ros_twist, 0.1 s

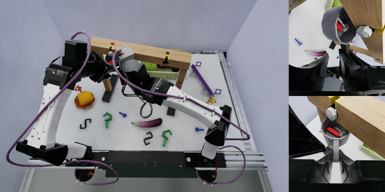R 309 116 349, 82 51 -25, 53 -85 1, 14. L 295 162 354, 68 -36 -63, 30 -65 70, 30. Camera -172 21 944, 51 -1 -86, 0 -100 1

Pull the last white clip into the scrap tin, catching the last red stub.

right_twist: {linear: {x: 0.030, y: -0.003, z: 0.033}, angular: {x: 0.04, y: -0.04, z: -0.04}}
right_gripper: {position: 0.000}
left_twist: {linear: {x: 0.002, y: 0.027, z: 0.067}, angular: {x: 0.04, y: -0.58, z: -0.38}}
left_gripper: {position: 0.029}
